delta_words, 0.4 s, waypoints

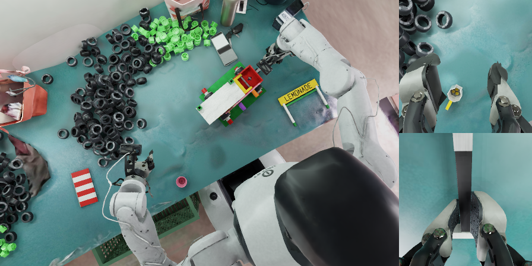R 332 1234 401, -17 97 -16, -68 0 74, 12. L -220 1008 -35, 1 77 64, 100 0 -2, 49. Camera 1265, 0 100 4, 100 0 0

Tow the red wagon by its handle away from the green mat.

R right 2 down 2 tipaway 0 close 12 L right 10 down 2 away 8 close 8
